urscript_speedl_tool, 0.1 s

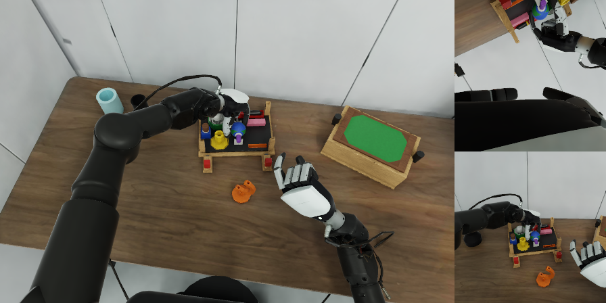R 156 655 344, -15 20 97, -89 -46 -4, 34, tips -57 126 170, -53 178 166, -39 119 98, -57 126 97, -77 128 95. L 33 809 524, 17 86 -48, 71 23 66, 58, tips 60 113 172, 55 193 164, 41 124 102, 57 127 101, 77 129 98. Camera 846, 0 88 48, 100 0 0

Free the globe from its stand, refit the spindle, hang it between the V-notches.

speedl(in_tool([0.000, 0.000, 0.000, 0.00, 0.00, 0.00]), a=5) # right
rq_move(148) # right
set_thumb([0.000, 0.000, 0.000]) # right
set_index([0.000, 0.000, 0.000]) # right
set_middle([0.000, 0.000, 0.000]) # right
set_ring([0.000, 0.000, 0.000]) # right
set_little([0.000, 0.000, 0.000]) # right
speedl(in_tool([-0.016, -0.023, -0.103, 0.04, 0.00, 0.11]), a=5) # left
rq_move(82) # left
set_thumb([0.000, 0.000, 0.000]) # left
set_index([0.000, 0.000, 0.000]) # left
set_middle([0.000, 0.000, 0.000]) # left
set_ring([0.000, 0.000, 0.000]) # left
set_little([0.000, 0.000, 0.000]) # left
